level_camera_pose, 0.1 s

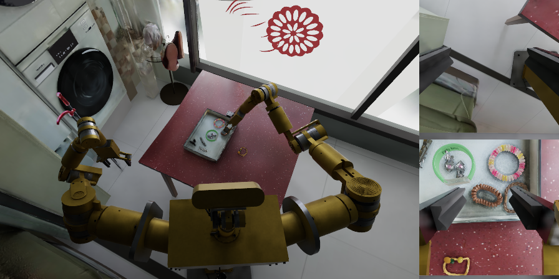R 85 1158 730, -30 94 17, 49 0 87, 61. L -466 1127 486, 1 100 -2, 100 -1 6, 91. Camera 1217, -1 87 49, 100 1 0
R521789433470594517549500587061 L383782371501600498600499506091

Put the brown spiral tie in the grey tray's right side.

R522790433470594517550500587061 L384782371501600498600499506091
